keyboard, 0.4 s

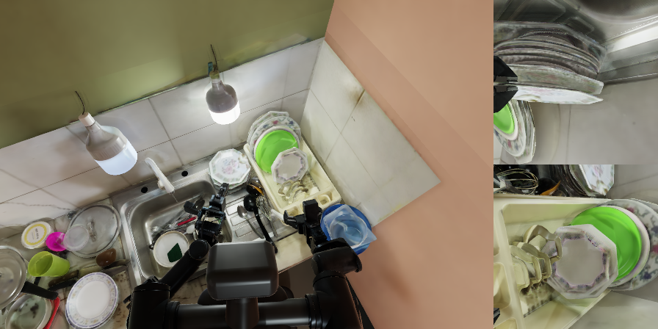R 191 1035 351, -16 58 80, 98 -1 20, 107. L -112 1097 473, 27 23 93, 3 -97 23, 4. Camera 1194, -1 88 47, 100 2 0

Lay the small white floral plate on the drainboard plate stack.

L> a1 f10 x4
